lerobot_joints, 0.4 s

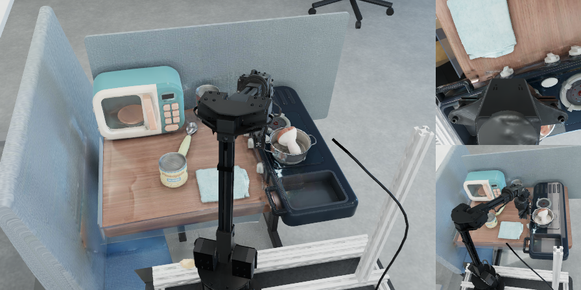R joints -25 10 13 1 67 -99, 299 -139 111, -2 -4 -100, 96 -29 -1, 20. Camera -401 85 763, 73 -13 -67, -18 -98 0
{"j1.pos": -25.4, "j2.pos": 10.0, "j3.pos": 12.6, "j4.pos": 0.7, "j5.pos": 66.6, "j6.pos": -99.0, "grip.pos": 40}

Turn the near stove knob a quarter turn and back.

{"j1.pos": -18.9, "j2.pos": 12.1, "j3.pos": 15.9, "j4.pos": -1.2, "j5.pos": 59.7, "j6.pos": -106.1, "grip.pos": 41}
